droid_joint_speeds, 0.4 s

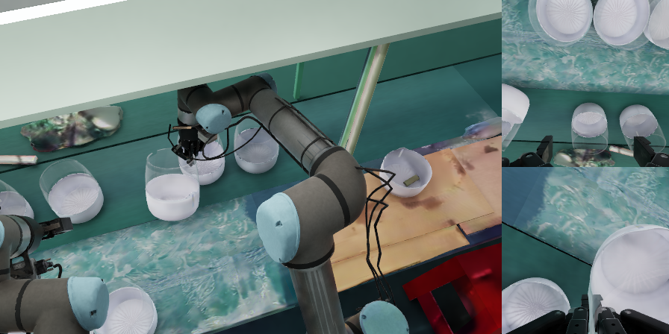R joints 101 -60 70 -95 -80 -14, 628 7 206, -13 16 -98, -42 89 20, 7. L joints 73 -125 111 -103 -82 -16, 379 371 432, 47 1 -88, -3 100 0, 88. Camera -124 72 1239, 53 -18 -82, -33 -95 0

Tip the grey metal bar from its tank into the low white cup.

[0.26, 0.44, -0.46, -0.51, -0.36, -0.06, 1.00, 0.00, 0.00, 0.00, 0.00, 0.00, 0.00, 0.00]
